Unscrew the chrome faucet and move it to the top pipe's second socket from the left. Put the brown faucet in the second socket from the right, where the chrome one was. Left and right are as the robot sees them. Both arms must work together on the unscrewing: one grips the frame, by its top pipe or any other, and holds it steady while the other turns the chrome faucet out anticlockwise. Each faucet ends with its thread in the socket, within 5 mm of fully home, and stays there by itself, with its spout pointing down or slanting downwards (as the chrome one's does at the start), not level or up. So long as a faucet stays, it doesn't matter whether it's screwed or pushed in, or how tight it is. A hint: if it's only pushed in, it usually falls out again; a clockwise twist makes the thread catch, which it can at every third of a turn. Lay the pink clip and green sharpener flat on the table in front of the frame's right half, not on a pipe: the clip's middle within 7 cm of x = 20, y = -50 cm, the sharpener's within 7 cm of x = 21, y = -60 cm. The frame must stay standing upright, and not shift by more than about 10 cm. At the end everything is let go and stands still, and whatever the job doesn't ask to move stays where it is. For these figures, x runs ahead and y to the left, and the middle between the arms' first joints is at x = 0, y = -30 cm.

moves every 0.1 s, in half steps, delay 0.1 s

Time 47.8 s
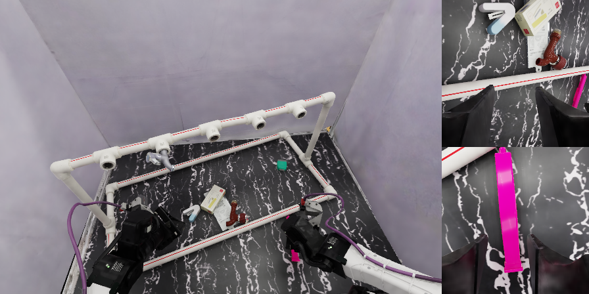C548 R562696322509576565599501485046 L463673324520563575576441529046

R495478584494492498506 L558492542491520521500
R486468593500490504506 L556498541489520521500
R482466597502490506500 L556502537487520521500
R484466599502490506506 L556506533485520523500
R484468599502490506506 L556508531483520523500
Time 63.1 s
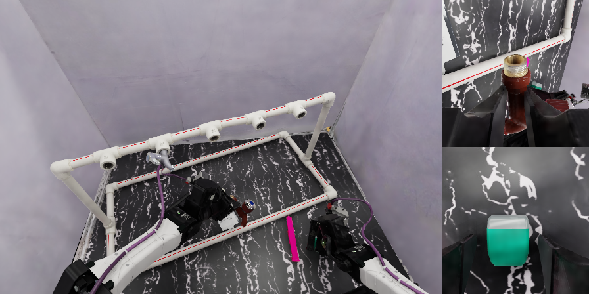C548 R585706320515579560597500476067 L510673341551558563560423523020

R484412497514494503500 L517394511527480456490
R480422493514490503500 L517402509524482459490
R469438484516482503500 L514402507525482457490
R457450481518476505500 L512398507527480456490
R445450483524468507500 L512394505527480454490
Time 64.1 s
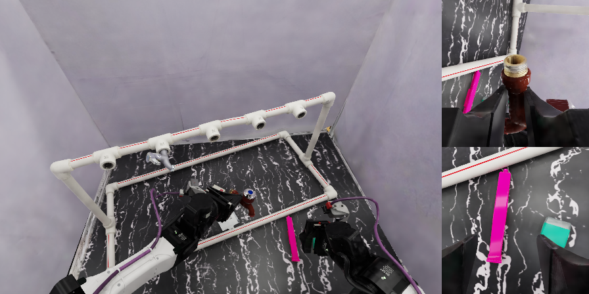C548 R567681319483557580598514511064 L512661342549532581525406522020

R425418510541462517500 L502414504520492473490
R421414509543460519500 L502420500519494477490
R421410507543458521500 L504426496517498479490
R420412505543458519500 L504428496517498481490
R418414503543458519495 L504430494517498481490
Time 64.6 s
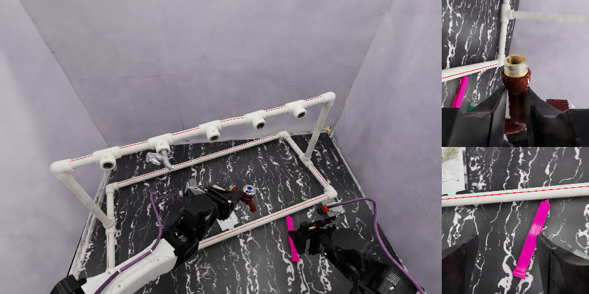C548 R556670320462540584593517534063 L512659343548529583521405521020

R416414501543456519495 L504430494517498481490
R416416501543456521495 L504430494517498481490
R418420499543454519500 L504432494515500481490
R418428499539456516500 L504432492515500481490
R424436497537460516500 L504438494515500483490
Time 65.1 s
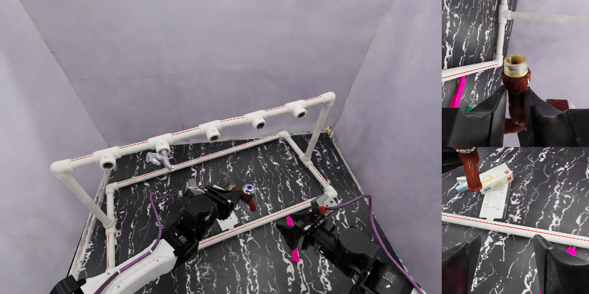C548 R542655321438516577578514560057 L512656343548527584519404520020

R434446500531468514500 L506450496513500487490
R454458497525476512500 L506458496511500489490
R464470502519484511500 L504460496509500489490
R470476504513490509500 L504460496509500489490
R473482508510492507500 L504460496509500489490
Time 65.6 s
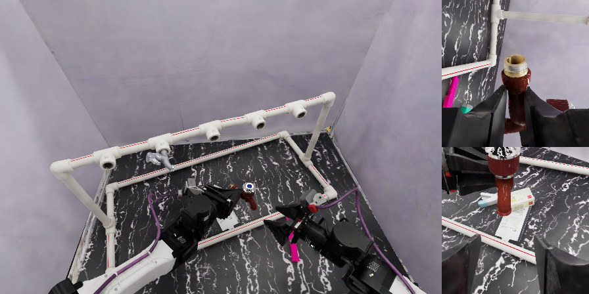C548 R533651323428506570570510571057 L512655343548525584518403518020

R475484509510494507500 L504462496509500491490
R478478505509494509500 L504462496509500491490
R480474505509496509500 L504462498509500491490
R480468505511496511500 L502464498509500491490
R478466505511496509500 L502466498509500491490
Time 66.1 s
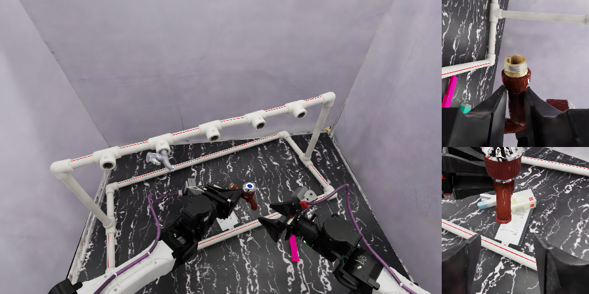C548 R530653325428508569569510571057 L512654343549524584517403518020

R482466503509496509500 L502466498509500491490
R486462497509496509500 L502468498508500492490
R492462496511496511500 L502470498508500492490
R494464496509496511500 L502470498506500492490
R494468494509496509500 L502470498506500492490
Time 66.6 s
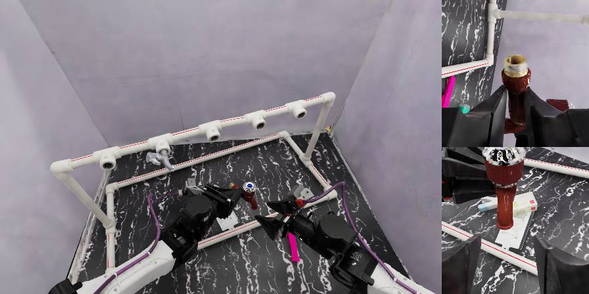C548 R528653327427507568569509572057 L512654343549523584516403517020

R494472494508498508500 L502470498506500492490
R494472494508498508500 L502470498506500492490
R496472494508498508500 L502472498506500492490
R494472494508496508500 L502472498506500494490
R494472494508496508500 L502478498506500494490
R494472494508498508500 L502484500
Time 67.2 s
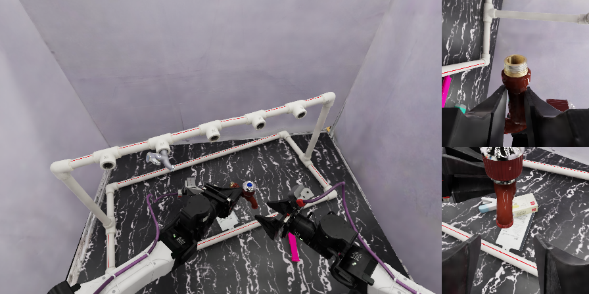C548 R528653327427507568569509572057 L512652343549521584515402516020

R496472494508498508500 L502486500
R496472494508498508500 L502490500
R494472494508498508500 L502490500
R494472494508498508500 L502490500
R494472494508498508500 L500492500
R494472494508496508500 L500492500
R494474494508496508500 L500492500
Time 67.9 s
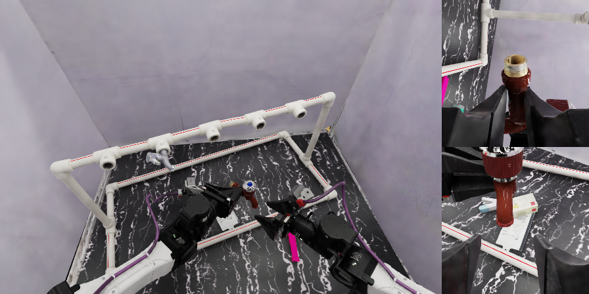C548 R528652327427507568568509572057 L513651343549520585514402515020

R496474494508498506500 L500492500
R496478496506498506500 L500492500
R498480496506498506500 L500492500
R498480494506498506500 L500494500
R498480496506498506500 L500496500
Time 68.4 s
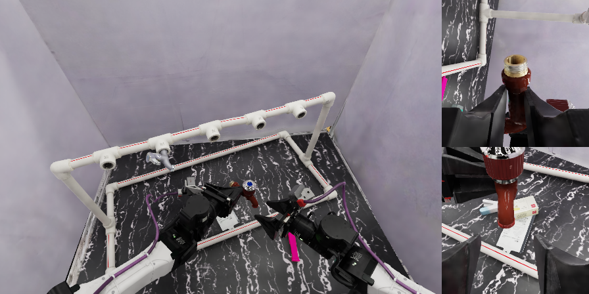C548 R528652327427505568568509573057 L513650343549519585513402515020

R498482496506498504500
R498482496506498504500
R498482496506498504500
R490482503506500504500
R481484511508500504500
R468486524508500502500
R464488532508502500500
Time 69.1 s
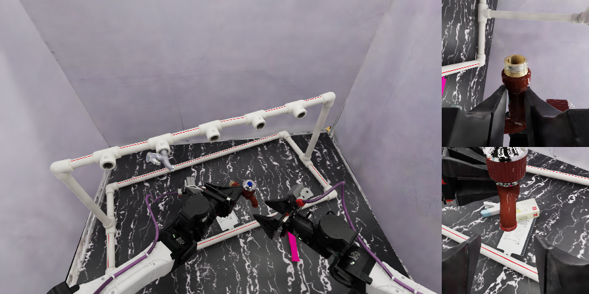C548 R526651327426505567568509573057 L513650343549519585513402514020

R466484532510504503500
R479476523510504505500
R485474519510504507500
R489474519510504505500
R487478521508504504500
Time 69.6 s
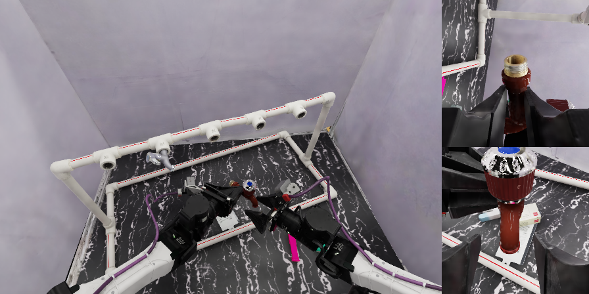C548 R520652332426504567567507574057 L513650343549519585513402514020

R487484519508504502500
R489486515506504504500
R491484515506504504500
R489484515506504504500
R489482513506504504500
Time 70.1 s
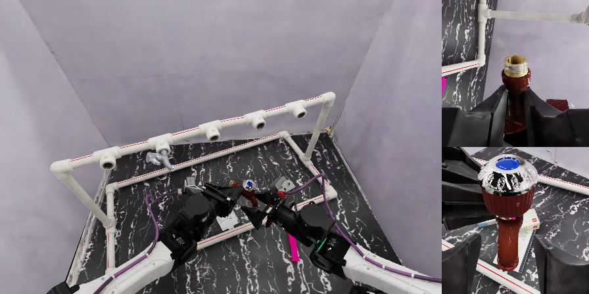C548 R518652334426504567567506574057 L513650343549519585513402514020

R493484510504504504500
R498486506504504504500
R500484504504504504500
R500486504
R502488504
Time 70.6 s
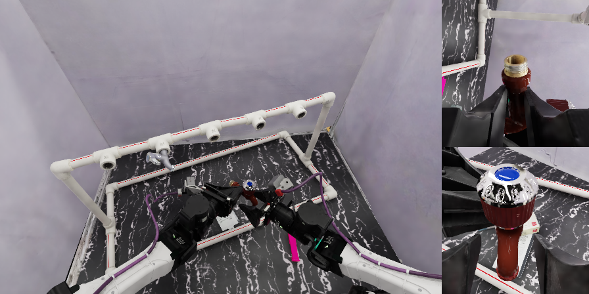C548 R517652335426503568568505573057 L513650343549519585513402514020

R500488504
R500488504
R500490504
R500490504
R502490504
R502490502
R502490502
R502490502
R502490502
R502490502
R500490502
R500490502
R500492502
R500494502
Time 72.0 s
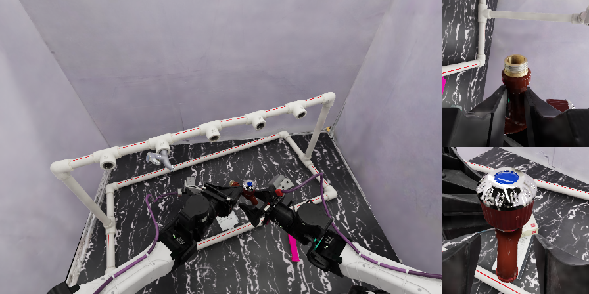C548 R517651336427502568568505573057 L513650343549519585513402514020

R500494500
R500496500
R500496500
R500496500
R500496500
R500496500
R500496500500500500460
R500496500500500500460
R500496500500500500460
R500496500500500500478
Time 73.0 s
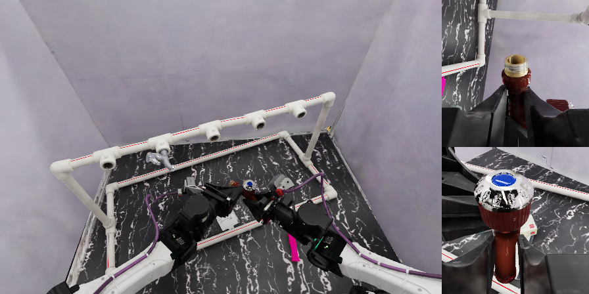C548 R517651336428501569569505572023 L513650343549519585513402514020

R498496498500498500479
R498496498500498500479
R498496498 L500500500500500500525
L500500500500500500525
L500502500500500500523
L500504500
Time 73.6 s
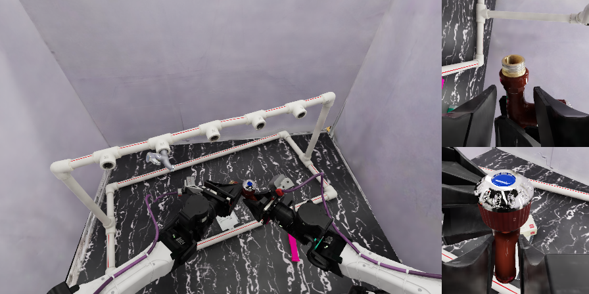C548 R517651336428501569569505572022 L513649343549518585512402513042

L500506498
L500508500
L500510500
L491506485
L484504471
L465498450498498504500
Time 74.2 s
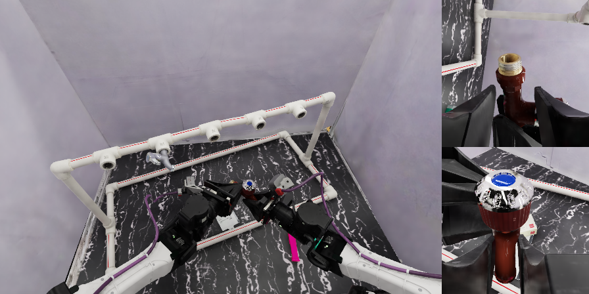C548 R517650336428502569569505572022 L512648342550516585511401512043

L452498437496496506500
L455508445494496508500
L442516458491488509510
L432528472489482511510
L421534475487478513507
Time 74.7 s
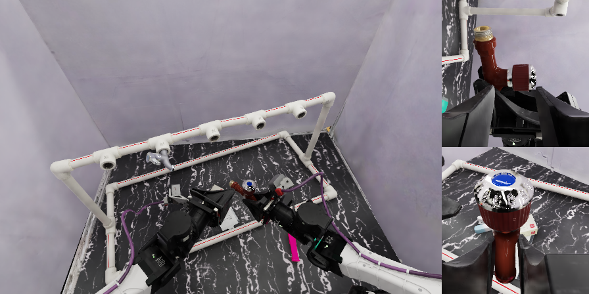C548 R517650336428502569569505572022 L504639332548509587506400507049

R506492502504504496490 L413526477489476511509
R510488503506506492490 L409520480489474511509
R514482505509508489490 L407524484489472513507
R512488505507508490490 L432540498485478515500
R519486509511512485490 L432544498485478515509
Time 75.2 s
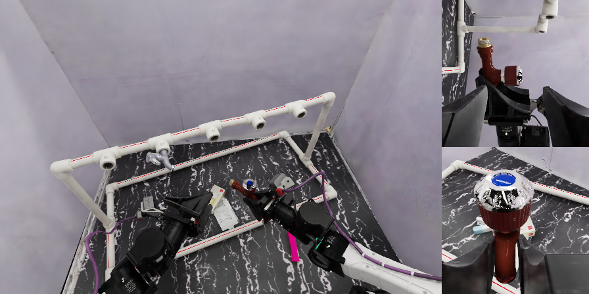C548 R517647336428501569569501572022 L487631324536503593502400503061

R525488512513516479490 L430546496483478515508
R531480514516520473490 L416538491485474515506
R527484514513518479490 L434530492487480513500
R529484516513520477490 L434528496487480513507
R533490516514520473490 L432530502485478513507
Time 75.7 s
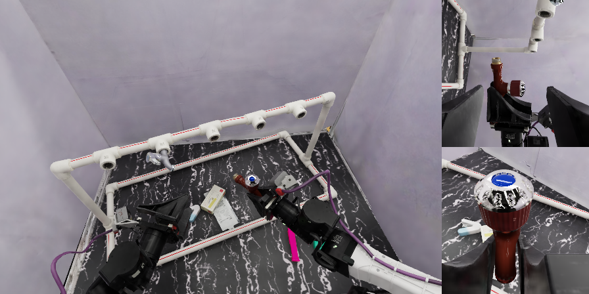C548 R520642337432501573573488568022 L474629321524502597500400502071

R535488516516522469490 L418522501485476513505
R529488514512518475490 L440516498487482511500
R531486514514520475490 L438502498491484509505
R533486514514522473490 L440496502491488509505
R537484516516524469490 L423496509491482509500
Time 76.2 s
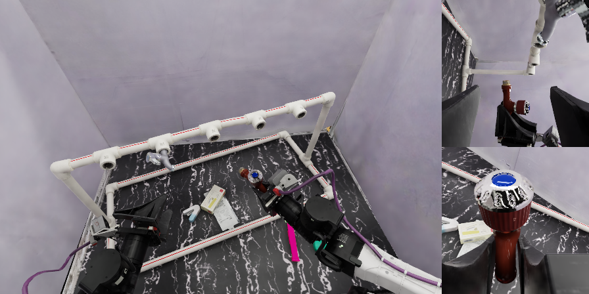C548 R524638338438503578575474561022 L461628321510503599500400503078

R531488514513520477490 L448498505491490509500
R533484514514520475490 L459494508492496508500
R535484514516520473490 L457492515492496508500
R535478514518522469490 L435488522494490506500
R529482512513518477490 L455494519492496506500
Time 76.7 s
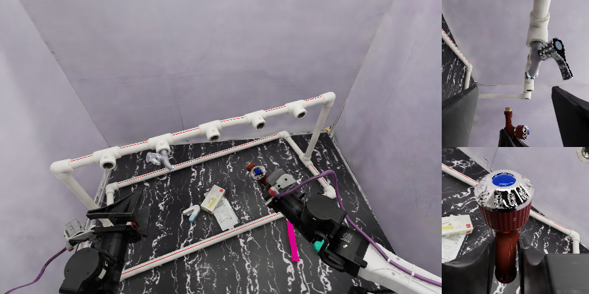C548 R528633340446503584575456550022 L443624323491501600500400501080

R531482512513520477490 L463492522494500504500
R533480512514522475490 L460484526496500504500
R537476512518524471490 L442474533498494504500
R531482510513520477490 L454476527500496504500
R533482512513520477490 L458472528502496504500
